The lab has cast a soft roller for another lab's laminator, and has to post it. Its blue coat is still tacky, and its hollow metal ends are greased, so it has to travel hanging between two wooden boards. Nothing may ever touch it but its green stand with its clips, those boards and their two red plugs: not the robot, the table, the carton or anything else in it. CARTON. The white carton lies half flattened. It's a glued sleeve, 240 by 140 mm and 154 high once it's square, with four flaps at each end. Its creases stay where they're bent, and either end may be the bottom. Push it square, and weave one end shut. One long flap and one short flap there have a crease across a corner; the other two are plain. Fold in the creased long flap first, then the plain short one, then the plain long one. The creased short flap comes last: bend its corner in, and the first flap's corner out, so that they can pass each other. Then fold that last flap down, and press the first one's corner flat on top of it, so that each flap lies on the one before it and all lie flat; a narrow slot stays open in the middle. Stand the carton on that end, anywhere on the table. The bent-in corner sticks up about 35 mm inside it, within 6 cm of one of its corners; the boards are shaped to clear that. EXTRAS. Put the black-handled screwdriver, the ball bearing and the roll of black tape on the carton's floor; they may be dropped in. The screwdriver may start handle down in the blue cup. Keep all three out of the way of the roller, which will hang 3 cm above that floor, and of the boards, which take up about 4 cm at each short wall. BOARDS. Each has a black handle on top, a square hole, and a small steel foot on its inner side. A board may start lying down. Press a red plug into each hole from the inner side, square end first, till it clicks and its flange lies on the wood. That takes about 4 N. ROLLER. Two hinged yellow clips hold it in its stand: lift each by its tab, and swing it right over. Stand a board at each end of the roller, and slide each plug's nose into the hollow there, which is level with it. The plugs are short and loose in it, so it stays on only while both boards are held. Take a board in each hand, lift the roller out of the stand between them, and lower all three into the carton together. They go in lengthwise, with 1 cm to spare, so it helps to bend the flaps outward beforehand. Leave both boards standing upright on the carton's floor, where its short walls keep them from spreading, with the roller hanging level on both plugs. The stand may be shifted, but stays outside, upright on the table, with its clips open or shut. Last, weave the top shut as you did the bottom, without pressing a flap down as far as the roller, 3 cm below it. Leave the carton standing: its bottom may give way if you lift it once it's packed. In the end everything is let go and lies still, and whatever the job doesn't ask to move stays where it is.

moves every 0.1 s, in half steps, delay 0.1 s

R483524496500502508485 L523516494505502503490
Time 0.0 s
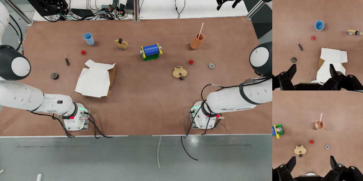C572 R635646427505600496599496512090e635597315 L381648420497600497600503500089e374597305

R465548491502504514485 L549532489510504508490
R447570487502506522486 L570548484513506511490
R455562485503506518500 L560540476513504511500
R455562477503508520486 L558538469516504513490
R449558472504510522485 L553536466518504512490
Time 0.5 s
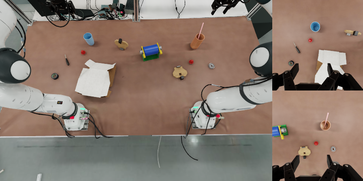C572 R628657428496600494599504512075e635597314 L392655420494600501600506496079e375596302

R442564467505512526486 L559540464520504513490
R455550470505512519500 L545532468517502510500
R455554470503512520485 L548536469519504510490
R449556470504512522485 L550538471521504509490
R441564470505512526485 L557544471523504509490
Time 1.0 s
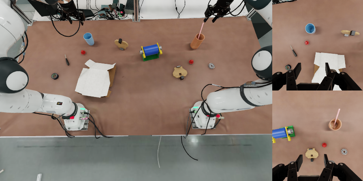C572 R619669425483598495598517508046e635596310 L404663417490599510599511493059e377595295

R454550473505510519500 L544534472518502508500
R452552473505508519485 L548534471518504508490
R445554473505508521485 L549534473520504507490
R439560472506508525486 L558538475522504507490
R452548475505504519500 L545530476520504505500
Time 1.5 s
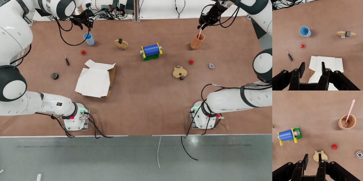C572 R610681423470595497595530502031e635596308 L416671414488597520598515490048e378595291

R452552473505504519485 L547532473520504505490
R448552474505504521485 L549532475522504505490
R440560476506506525486 L558536475524506504490
R453546477507504519500 L545528476519504503500
R453550477507504519486 L547530475519506501490
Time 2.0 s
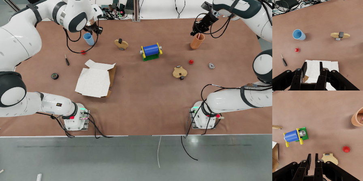C572 R602693420459591499591541498016e634596307 L429680411487595529598517487038e379595288

R449552478505506521485 L550530479521506501490
R441560480506506525486 L559534479525506500491
R454550483505504519500 L546526480520504499500
R455558485505504519500 L550530477518506497490
R449562488505506519500 L553532480520508497489
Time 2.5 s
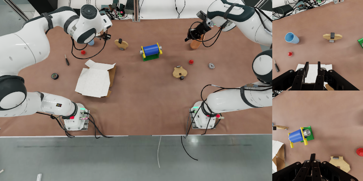C572 R593703417448585501585552496001e634596308 L440687407490592539597518484028e380595287

R442570490506506523499 L561538482522508496490
R452560492504506517499 L552532485516506498500
R452562492504504517499 L558536483515506496490
R450564492505506519499 L565538487515508494490
R444570492505506521499 L576546489516510492490
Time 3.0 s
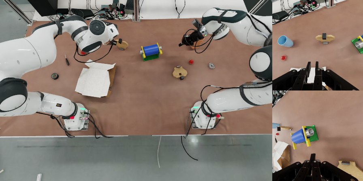C572 R584715414437577504577563493001e633597313 L451693404494587548596518480008e382595288

R457558493504506515499 L560540491513508493500
R455562493504506515499 L562544490510508491492
R451560494504506517499 L564544494512510491492
R445566494505506521499 L574546491514512490493
R457556494504504515499 L560538493510508491500
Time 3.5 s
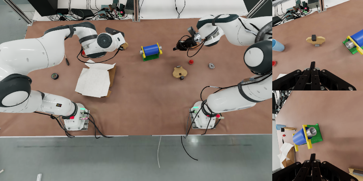C572 R575726412427568508568573491001e631600321 L463701401501583556595516475000e384596293

R460552498502502510499 L565542489508510490500
R458544507503502505499 L568540493509510487500
R450538513505502505499 L581542494511512487500
R455528516505502503499 L567534497507510488500
R467518517 L576536497505510488500
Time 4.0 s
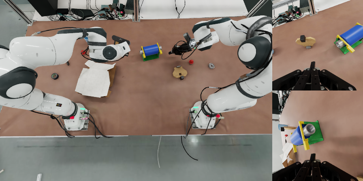C572 R568735410424565508564576490001e629603328 L474710397508580560594514469000e387597302

R482508517 L580538498505512486500
R490500519 L592542495506514484500
R492498518506502500499 L579536492505512486500
R492498517 L582540491503512487500
R494498516 L584540491503512487500
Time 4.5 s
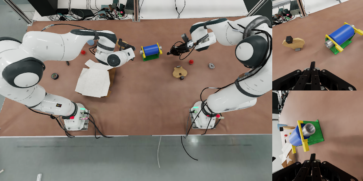C572 R567736411424565508564576490001e628604330 L486718395518577561592509462000e390601312

R493498514 L591544491504514484500
R493498514 L575536495503512487500
R493498514 L578540497503512487500
R493498514 L574540499501512489500
R493498512 L573538502503512489500
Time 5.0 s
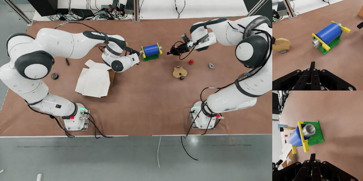C572 R567736412424565509564576491001e628604330 L498725391528574561589504454000e395606322

R494500508 L568536501501510489500
R495502503 L554532511502506491500
R496502501 L542528520502504493500
R496502501 L531522525
L527516526
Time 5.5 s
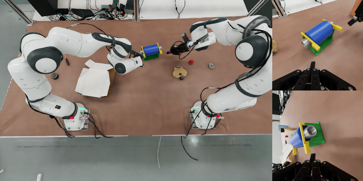C572 R566736412424564510564576491001e628604330 L506732391534573559586501449000e399612329

L522512523
L522510521
L521510519
L521510517
L519508516
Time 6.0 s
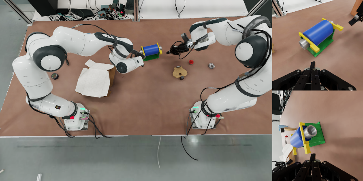C572 R566736412424565510564576491001e628604330 L509735394534573559586501449000e401615333

L516504513
L513500511
L511496510
L511494510
L508496506
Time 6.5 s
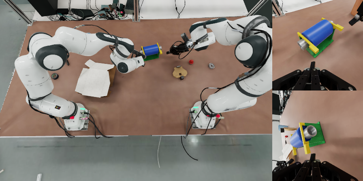C572 R566736413424565510564576491001e628604330 L510736395534573559586501449000e401616334

L505498505
hold
hold
hold
hold
hold
